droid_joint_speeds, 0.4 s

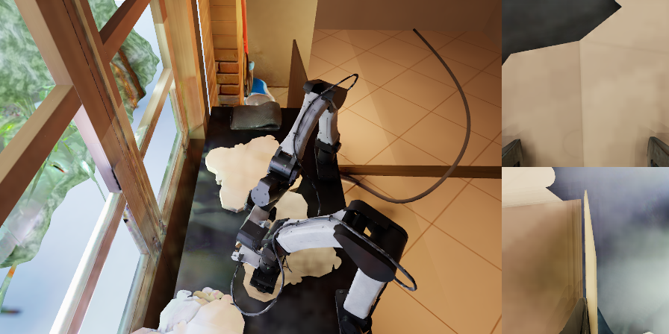R joints 55 109 67 -19 18 -28, 291 21 58, 51 20 -84, 85 -25 46, 1. L joints -30 92 45 -36 -1 -11, 231 178 15, 10 -4 -99, -33 -94 1, 76. Camera 256 606 936, 3 -69 -72, -100 -4 0

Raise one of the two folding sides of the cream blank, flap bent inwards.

[0.08, 0.01, -0.10, 0.16, 0.18, -0.05, 1.00, 0.01, -0.02, -0.01, 0.00, 0.01, 0.01, 0.23]
